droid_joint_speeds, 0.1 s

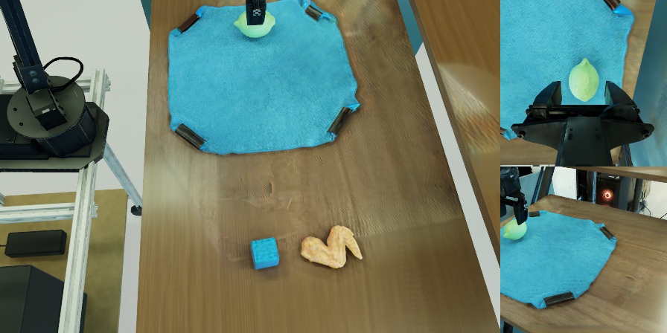R joints 30 10 7 0 70 26, 294 163 64, 1 1 -100, -6 100 1, 55. Camera 285 -350 530, 0 45 -89, 100 -1 -1

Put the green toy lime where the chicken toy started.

[0.01, 0.17, 0.01, -0.03, -0.04, 0.01, 0.00]
